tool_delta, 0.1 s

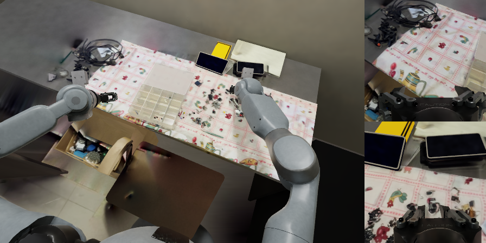R 282 865 616, 11 82 56, 98 0 -20, 31. L -342 736 487, -9 82 57, 99 0 16, 101. Camera 879, 0 89 45, 100 0 0

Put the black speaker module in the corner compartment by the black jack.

R501501501500500500494 L500500500500500500501
